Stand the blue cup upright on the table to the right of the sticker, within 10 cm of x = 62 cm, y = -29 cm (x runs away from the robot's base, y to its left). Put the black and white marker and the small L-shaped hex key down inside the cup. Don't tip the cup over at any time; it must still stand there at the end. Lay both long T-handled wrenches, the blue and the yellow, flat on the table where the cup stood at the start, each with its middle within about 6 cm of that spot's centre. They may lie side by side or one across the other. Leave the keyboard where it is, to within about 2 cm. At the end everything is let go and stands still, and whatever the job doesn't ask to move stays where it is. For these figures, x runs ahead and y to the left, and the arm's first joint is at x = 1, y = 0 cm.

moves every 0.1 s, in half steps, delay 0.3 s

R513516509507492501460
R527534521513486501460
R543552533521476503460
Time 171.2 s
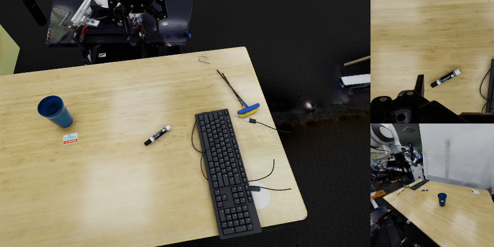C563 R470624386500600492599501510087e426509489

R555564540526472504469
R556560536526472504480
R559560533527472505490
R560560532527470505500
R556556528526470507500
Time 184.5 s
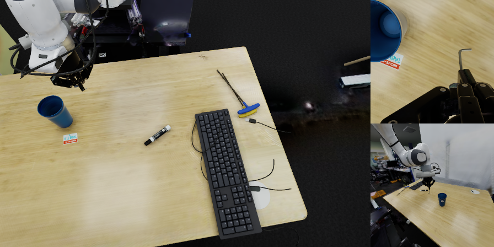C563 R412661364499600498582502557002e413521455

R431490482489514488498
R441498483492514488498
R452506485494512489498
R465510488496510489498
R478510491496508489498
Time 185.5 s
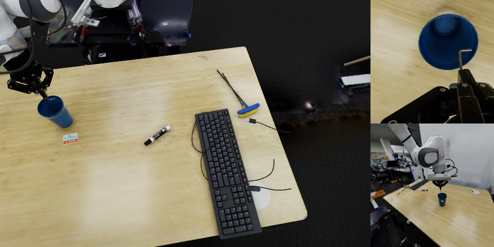C563 R389659354506598483588503546002e405522454

R496506502499506492498
R499506504499504492498
R503506505501504493498
R509504508501502493498
R512504511501502493498
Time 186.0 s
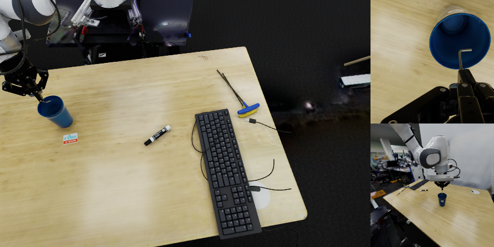C563 R386659352506598481589503545002e404523453

R512504511502502494498
R511502512504502493498
R509502514502502494498
R507502514
R505502512
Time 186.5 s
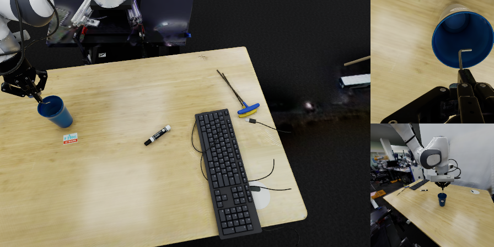C563 R386660352507598480590502544002e403524452

R504500511
R503498508
R502496504
R502496504
R500496503
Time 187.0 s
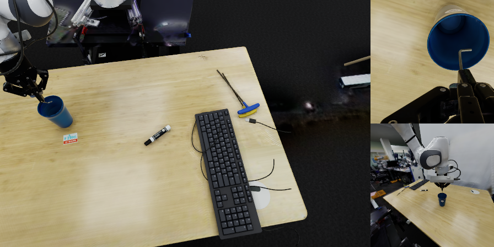C563 R387660353509598481590500544002e402524453

R500496503
R500496503
R500494503
R500496503
R499496502
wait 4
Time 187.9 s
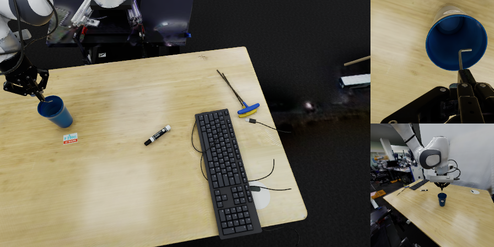C563 R387660353509598481590500544002e402524452

hold
R498526499
R498550499
R498578496
R496594489
R495584485
R496580480
R494568476
R493560472
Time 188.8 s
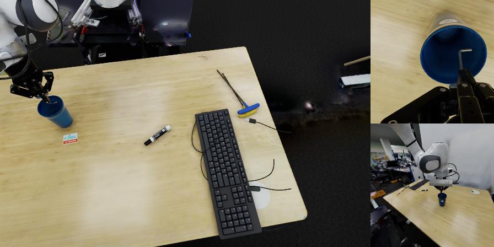C563 R388670356510598483590498544002e400527449

R493552472
R493548472
R494544473
R493540475
R494534476
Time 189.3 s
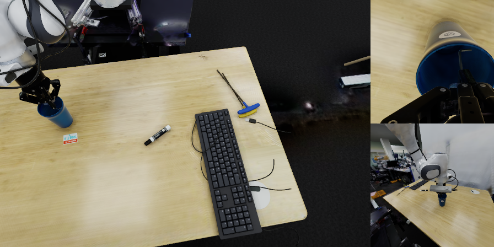C563 R388678356510598483590498543002e398532444

R494532476
R494534476
R494536476
R493532478
R493528478
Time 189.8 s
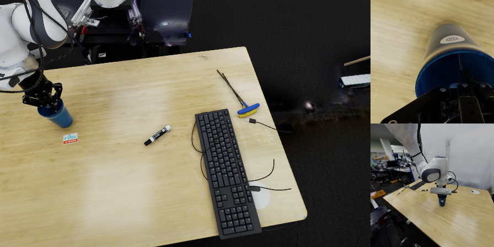C563 R388681356511598483590498543002e397534442

R493522478
R494518479497498503514
R494518479497498503506
R494518479497500503505
R495516482497500503495
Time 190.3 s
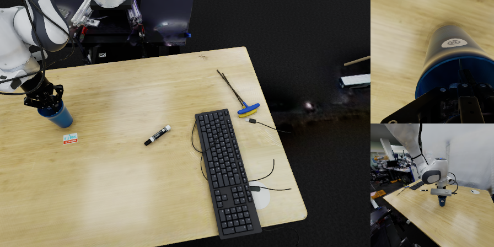C563 R387683355511598483590498543003e396535441

R498514487
R499508492
hold
hold
R500496503
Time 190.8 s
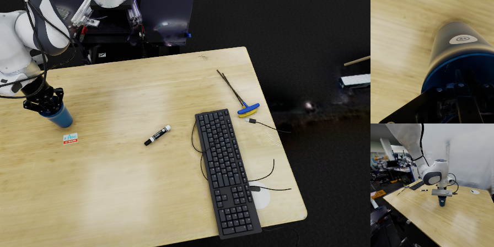C563 R387685353510598481590500544008e396537439

R502498504
R502498504
R502498504
R502498504
R502498504
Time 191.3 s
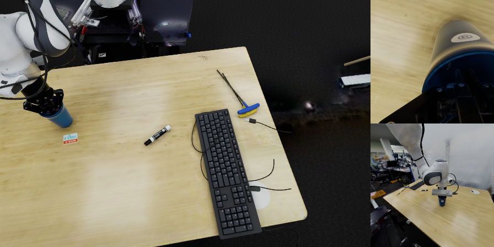C563 R387685352509598481590500543008e396538439

R502498504
R502498504
R502498504
R502498504
R500498503
R500498503
R500496503
R500496503
R500496503
R500496503
R499476502
R499456502
R499432502
R502416504
R503416508506500505500
R504420511511500509500
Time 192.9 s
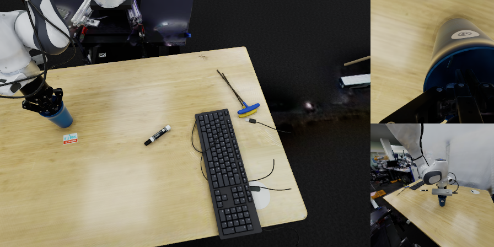C563 R386682352509598480590501543008e398535441

R513438522515500516522
R525454530518502519522
R532476536517502517520
R532490536514502515510
R526500534512502511500
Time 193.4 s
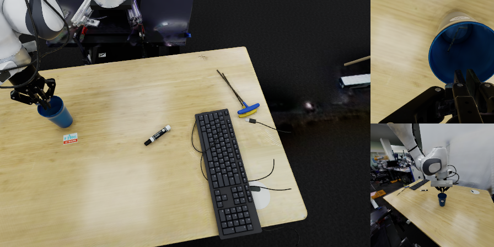C563 R387668353502599485590505543020e404528447

R516504527509502508500
R510504522508500507500
R508502518508500507500
R508500518508500507500
R512500516508500507500
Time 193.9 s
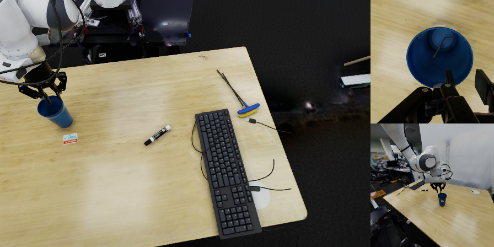C563 R393667358494599491590509543030e411525448

R514500518508500507500
R509498514507500504500
R505498510
R500496506
R496496505
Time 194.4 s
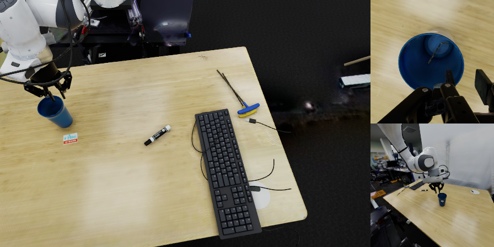C563 R395668360490599494589512543030e413525449

R497498503
R499498504
hold
hold
hold
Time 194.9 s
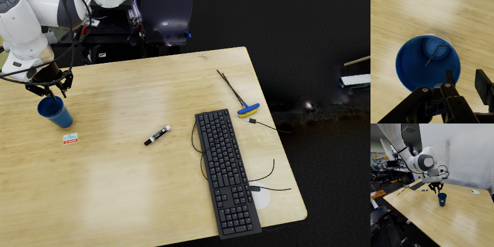C563 R395668361490599495590511543030e413525449

R498500496
R498500496
R498500496
R498500496
R500502497
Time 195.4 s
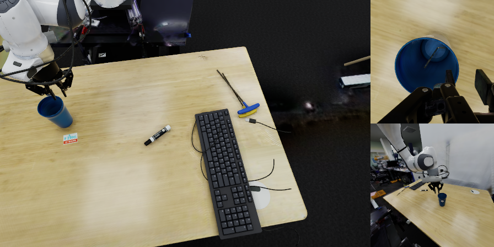C563 R395667361490599496590511543030e413525449

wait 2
R500520497
R497538495
R497554495
R495564490
R493564486
R493562483
R496546483
R498530485
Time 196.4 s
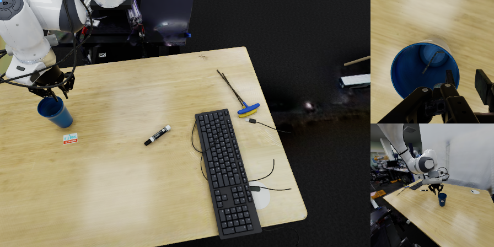C563 R394674362490599497589510544030e413527446

R499518486494502500470
R499510486494502500470
R499508489494502500473
R501510490496502499483
R501510493496502499493
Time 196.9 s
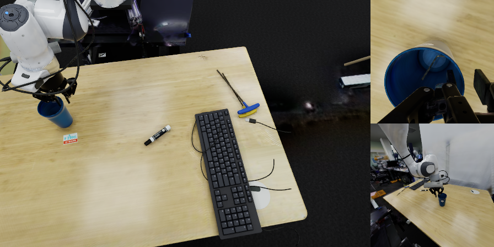C563 R394678361490599497589511544017e412530442

R500510494497500500495
R500510497498500499495
R501510498498500499495
R500510500
R500510500
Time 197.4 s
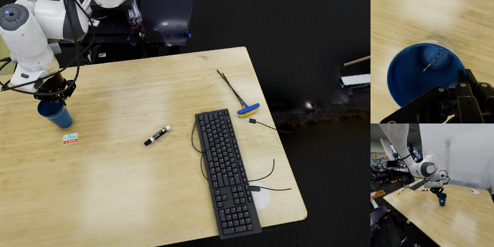C563 R394678360489599496589511543005e412530442

R500510500
R500510500
R497490500
R493472499500502500495
R468462488500512500495
R442454478501520498495
R438456480501522498495
